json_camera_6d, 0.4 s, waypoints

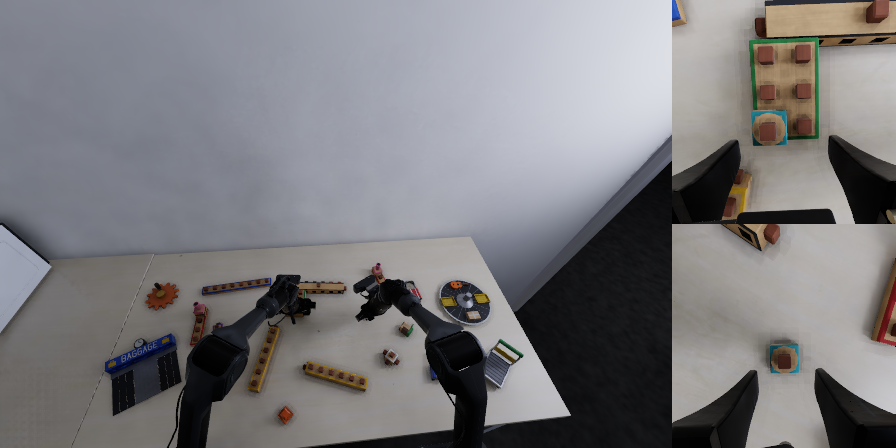R 123 301 984, -17 52 84, 83 -39 41, 48. L -149 297 976, -3 51 86, 100 2 2, 78. Camera 971, 2 -69 -72
{"right": {"position": [0.123, 0.301, 0.984], "rotation": [-0.539, -0.761, 0.362, 0.825, -0.392, 0.407], "gripper": 0.048}, "left": {"position": [-0.149, 0.297, 0.976], "rotation": [0.005, -0.861, 0.508, 1.000, 0.019, 0.022], "gripper": 0.078}}

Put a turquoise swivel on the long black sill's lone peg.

{"right": {"position": [0.116, 0.320, 1.016], "rotation": [-0.540, -0.760, 0.363, 0.825, -0.392, 0.406], "gripper": 0.049}, "left": {"position": [-0.145, 0.297, 1.006], "rotation": [0.001, -0.886, 0.463, 1.000, 0.003, 0.003], "gripper": 0.079}}
